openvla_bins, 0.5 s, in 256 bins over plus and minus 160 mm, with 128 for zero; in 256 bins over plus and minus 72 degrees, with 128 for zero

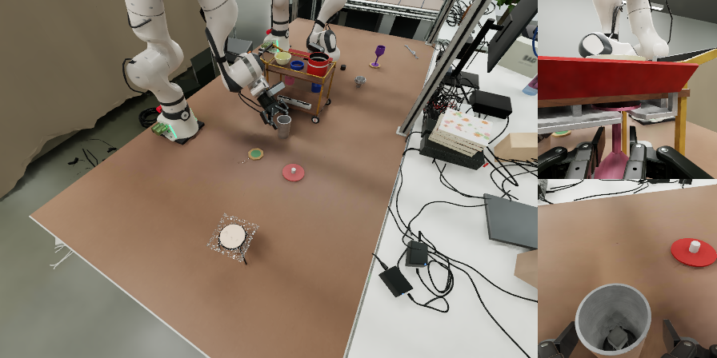R 68 -260 1082, 56 80 20, -68 59 -43, 88. L 118 -587 1201, -80 44 -42, -60 -64 48, 29. Camera 780, -1 -60 -80

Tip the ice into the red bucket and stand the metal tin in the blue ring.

129 128 128 128 128 128 94 128 128 128 128 128 128 84
